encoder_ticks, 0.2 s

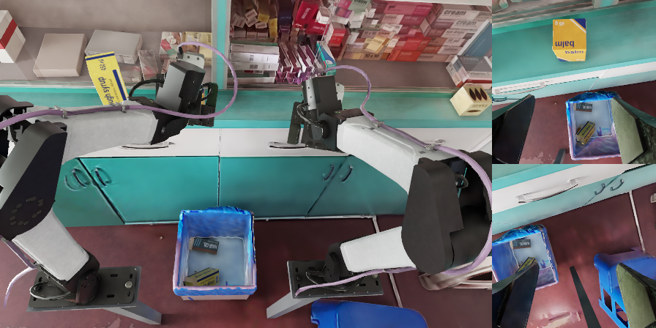R joints 13 80 46 -21 25 19, 327 -259 991, 61 -29 -74, -29 -95 13, 87. L joints -34 97 58 2 -22 -13, 403 67 1017, 83 -10 -55, -15 -99 -5, 86. Camera -119 6 1611, 51 -11 -85, -5 -99 9
2192,2963,2577,1814,2330,2263,87,1659,3149,2708,2076,1792,1905,86

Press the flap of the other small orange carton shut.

2192,2963,2577,1814,2330,2263,87,1642,3108,2710,2078,1765,1884,87
